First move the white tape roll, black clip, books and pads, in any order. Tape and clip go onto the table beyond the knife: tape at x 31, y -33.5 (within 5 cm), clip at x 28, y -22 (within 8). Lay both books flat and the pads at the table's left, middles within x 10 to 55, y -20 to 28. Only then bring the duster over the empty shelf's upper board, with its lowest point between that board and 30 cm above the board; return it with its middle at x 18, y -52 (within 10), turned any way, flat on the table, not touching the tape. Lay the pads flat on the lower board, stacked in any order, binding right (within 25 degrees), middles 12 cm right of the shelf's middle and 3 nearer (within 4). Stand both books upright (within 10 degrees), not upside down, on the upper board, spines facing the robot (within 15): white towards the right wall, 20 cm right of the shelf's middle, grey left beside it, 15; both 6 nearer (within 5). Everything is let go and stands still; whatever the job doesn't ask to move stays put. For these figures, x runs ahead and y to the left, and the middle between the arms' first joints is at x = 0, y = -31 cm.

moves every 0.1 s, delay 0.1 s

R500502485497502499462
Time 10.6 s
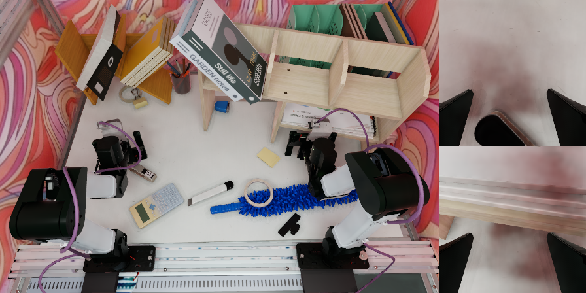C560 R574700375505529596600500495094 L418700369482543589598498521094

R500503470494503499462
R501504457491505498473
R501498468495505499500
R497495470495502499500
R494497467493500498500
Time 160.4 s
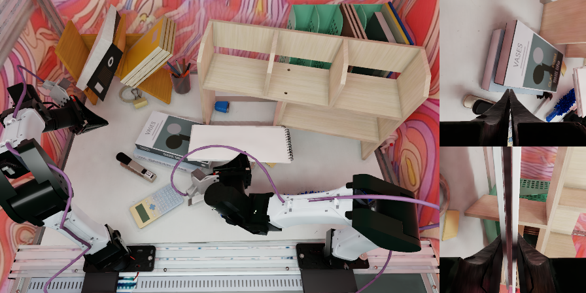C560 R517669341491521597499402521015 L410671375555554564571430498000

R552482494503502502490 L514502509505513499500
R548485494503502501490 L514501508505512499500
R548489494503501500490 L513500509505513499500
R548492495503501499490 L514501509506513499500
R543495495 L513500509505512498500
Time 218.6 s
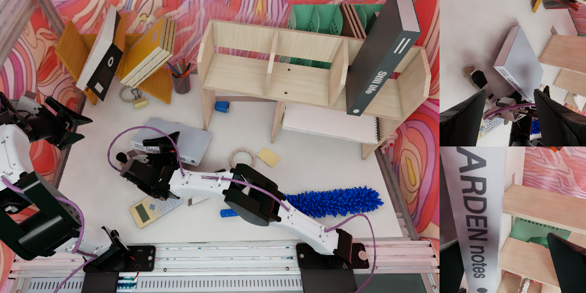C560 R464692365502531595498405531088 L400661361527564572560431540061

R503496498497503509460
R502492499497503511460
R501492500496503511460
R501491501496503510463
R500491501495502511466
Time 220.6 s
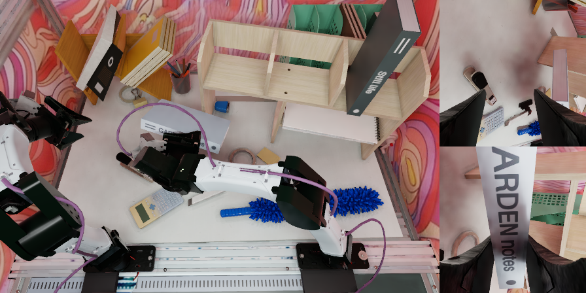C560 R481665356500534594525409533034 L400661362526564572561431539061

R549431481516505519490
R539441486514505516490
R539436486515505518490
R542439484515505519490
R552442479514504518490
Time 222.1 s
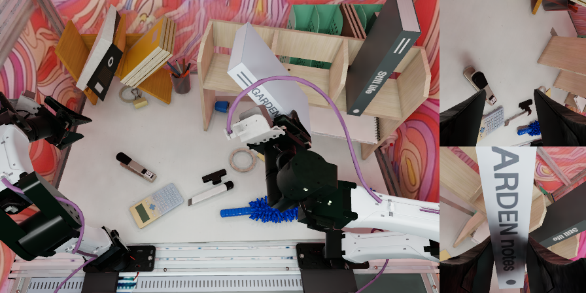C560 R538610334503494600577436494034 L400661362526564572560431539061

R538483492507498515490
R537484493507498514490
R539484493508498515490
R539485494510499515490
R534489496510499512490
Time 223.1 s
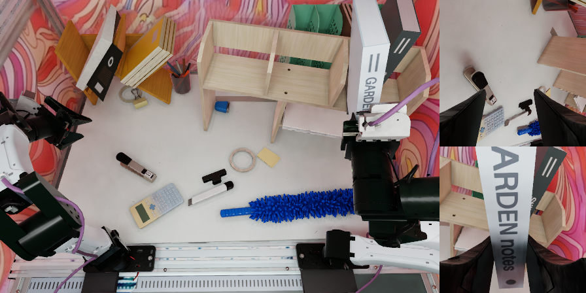C560 R574602328518485597594474479034 L400661362526564572560431539061

R519490500517499507490
R515490500520498506490
R510491502522497506490
R508500506522500503490
R508508509520502502490
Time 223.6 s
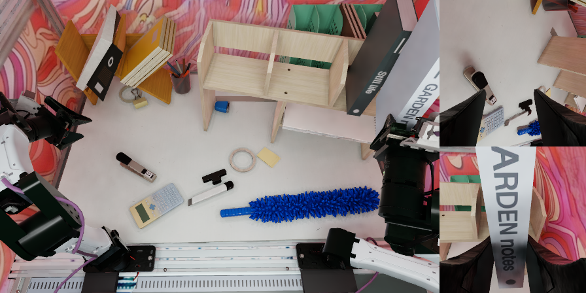C560 R589602325534477591593492463034 L400661362526564572560431539061

R500518516515499500490
R492523522510496499490
R487524524506492499490
R484523524504489499490
R483520522503488499490
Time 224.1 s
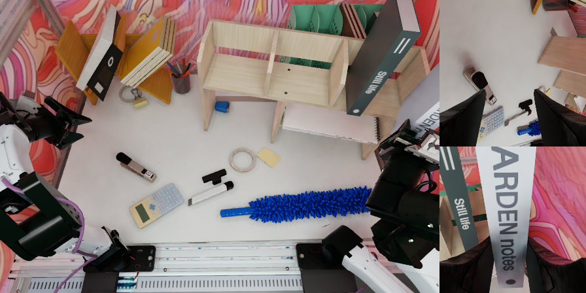C560 R599609326552469580584501446034 L400661362526564572560431539061

R486516518503490500490
R488512515503491501490
R489510513503491501490
R491509512503493500490
R491509512503493500490
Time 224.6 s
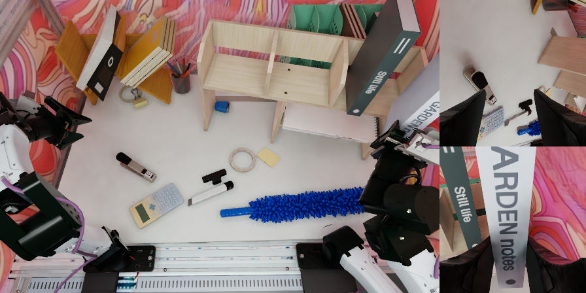C560 R599614329552471580584503446034 L400661362526564572560431539061

R491509512503493500490
R492508511503493500490
R491506510503493499490
R489504510503492499490
R488502509503492498490
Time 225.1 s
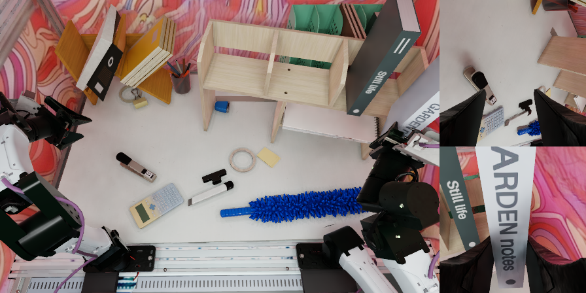C560 R600617330554473580583503445034 L400661362526564572560431539061

R489500508504492499490
R489500508504493499490
R490500508504493499490
R490500508504493498490
R491500507504493498490
R490500508504493498490
R490499507504493499490
R490499507504493499490
R490498507504493499490
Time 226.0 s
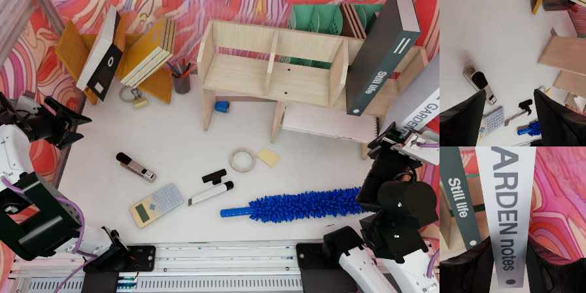C560 R600618331553473580584503445034 L400661362526564572560431539061

R490498507504493499490
R490498507504493499490
R490498507504493499490
R491498507504493499490
R491498506504493499490
R491499506504494499490
R492499506503494499490
R492499505503495499490
R493497504504495499490
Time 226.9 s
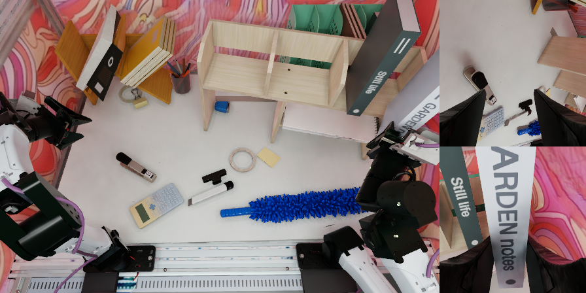C560 R599618332552473581585503447034 L400661362526564572560431539061

R493498504504495499490
R494498504503495499490
R493497504504495499490
R493497504504495499490
R493497504504495499490
R494497504504495499490
R486502512502488499490
R478508521500480499490
R478507525500476498490
R479504525501475498490
R482495523504476498490
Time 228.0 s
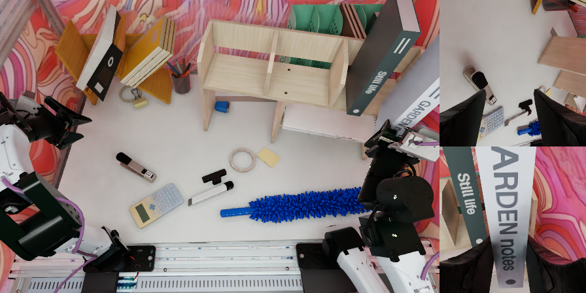C560 R599621336545473586589501454034 L400661362526564572560431539061

R483486521506476498490
R486477522509478497490
R490471523511479496490
R493465528513481494490
R496459530515482493490
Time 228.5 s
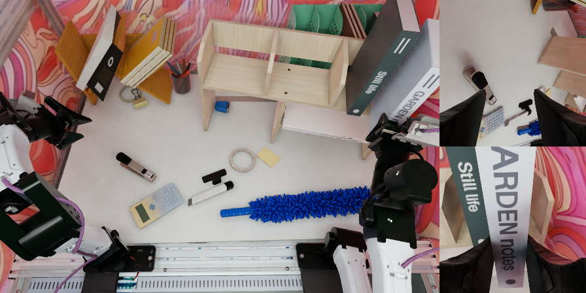C560 R601624344533478592594499466034 L400661362526564572560431539061

R498458531516485493490
R500457531517487492490
R501459525517491492490
R502466520514493493490
R499465508514495494490
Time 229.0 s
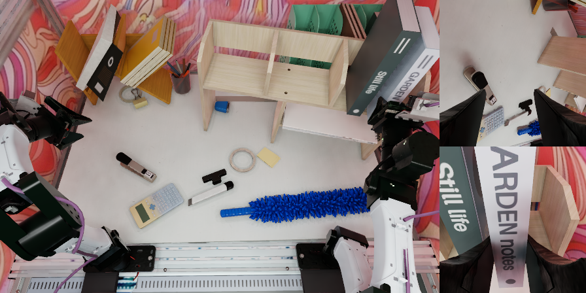C560 R606627360523480595597499476034 L400661362526564572560431539061

R499471503512497495490
R500478500511499495490
R499478499511499495490
R499483499510499496490
R499487498509500496490
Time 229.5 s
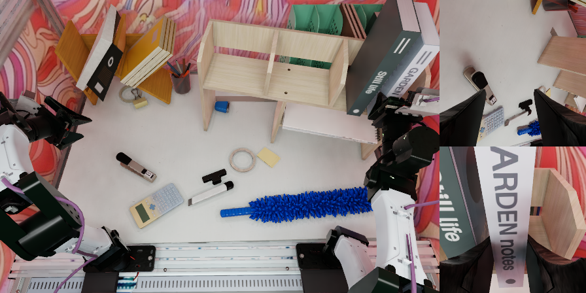C560 R607628363521479595598499478034 L400661362526564572560431539061

R499490497508500497490
R500492496507500498490
R502493495505501499490
R503496495504501500490
R504498494503501501490
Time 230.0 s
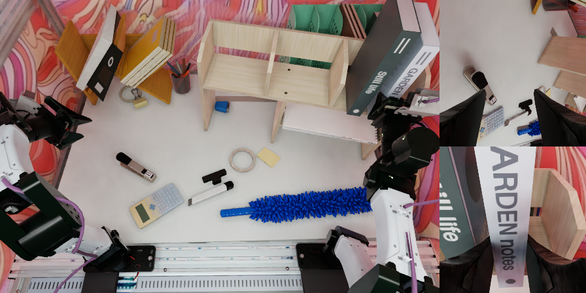C560 R607628363521478595598499478034 L400661362526564572560431539061

R505500494502502502490
R504500494
R503499495
R502499495
R502499495
R502499495
R502499495
R502499495
R502500495
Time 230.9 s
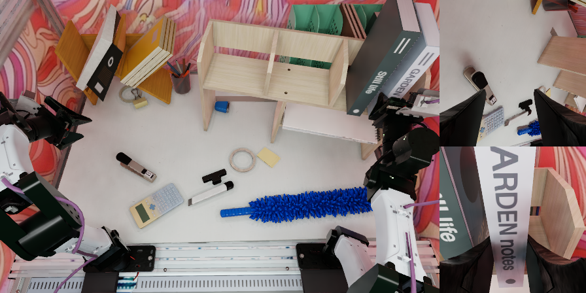C560 R608628363522478595597501477034 L400661362526564572560431539061

R502499496
R501499498
hold
hold
R500499500501500499520
R500499500501500499520
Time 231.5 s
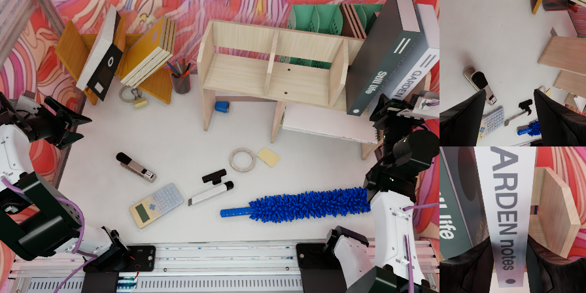C560 R609628362523477595597501476034 L400661362526564572560431539061

R500499500501500499520
hold
R501502500
R501503500
R500503501
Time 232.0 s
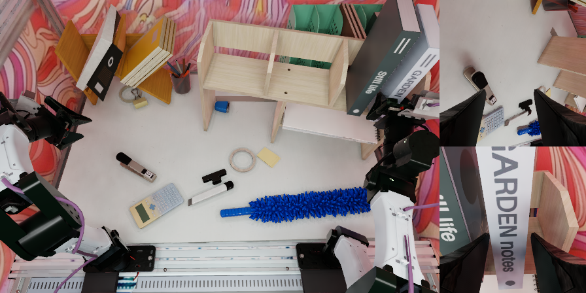C560 R609627362523475594597501476053 L400661362526564572560431539061

R495510492496498501500
R490516484494497503500
R489516475494497503500
R488515473494497503500
R490516476494497503500
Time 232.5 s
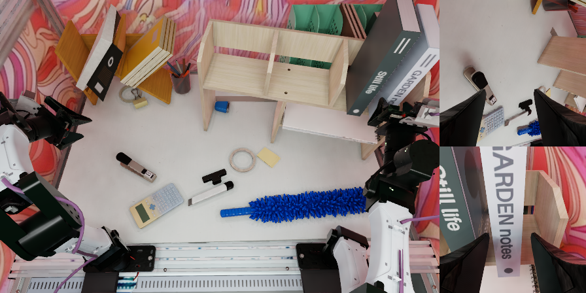C560 R608626355525474593597500474053 L400661362526564572560431539061

R491519481493496503500
R493520487493496504500
R494519491493496504500
R494517494493496504500
R494518496493497504500
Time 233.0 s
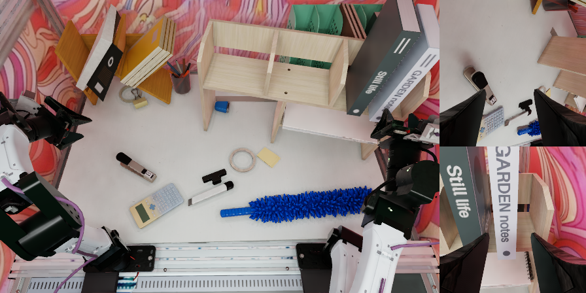C560 R606624345525471592596499474053 L400661362526564572560431539061

R495516496494497503500
R495514496495497503500
R496514495495497503500
R496514497495497503500
R495515500495497503500
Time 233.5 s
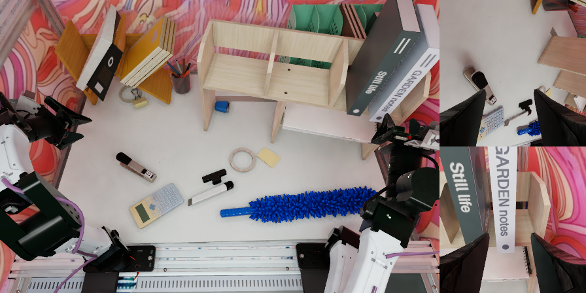C560 R606624342526471592596499473053 L400661362526564572560431539061

R496515503495497504500
R497516504494497504500
R498514504495497504500
R497514504495497503500
R497513504495497503500
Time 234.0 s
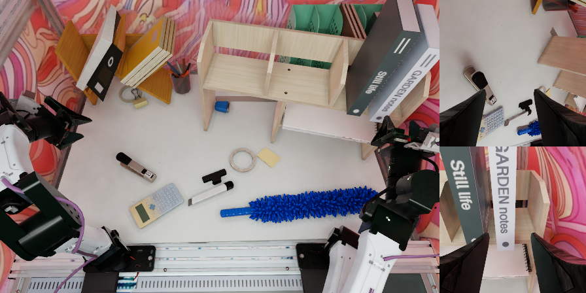C560 R605625341526472592596499473053 L400661362526564572560431540061

R497513504495497503500
R497512504495497503500
R497512504495497503500
R497512504496497503500
R497511504496497503500
R497511504496497503500
R497511504496497502500
R497511504496497502500
R497511504496497502500
R497511504496497502500
R497511504496497502500
R498510504496498502500
